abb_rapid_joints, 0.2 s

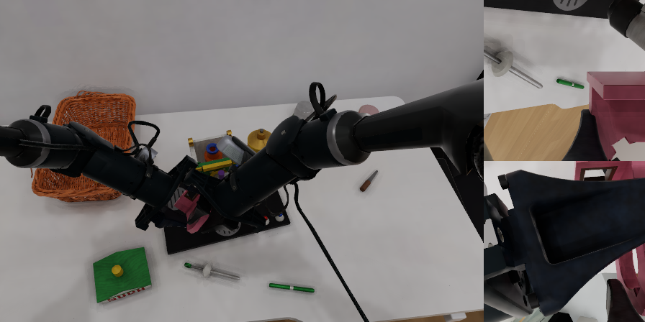R joints 37 114 -62 64 31 2, 278 33 185, 2 63 -78, -35 -73 -59, 20. L joints -18 122 -66 -63 49 3, 315 40 155, -12 -68 -72, 46 -68 56, 56. Camera 8 -5 695, 60 -7 -80, -11 -99 0
T_ROB_R: MoveAbsJ [37.0,113.7,-62.2,64.3,31.1,2.4], vmax, fine, tool0;
T_ROB_R: g_MoveTo 19.6;
T_ROB_L: MoveAbsJ [-17.5,122.1,-66.1,-63.3,48.6,3.1], vmax, fine, tool0;
T_ROB_L: g_MoveTo 56.0;

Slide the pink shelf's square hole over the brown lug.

T_ROB_R: MoveAbsJ [35.0,109.3,-60.9,59.4,34.2,6.1], vmax, fine, tool0;
T_ROB_R: g_MoveTo 18.3;
T_ROB_L: g_MoveTo 15.3;
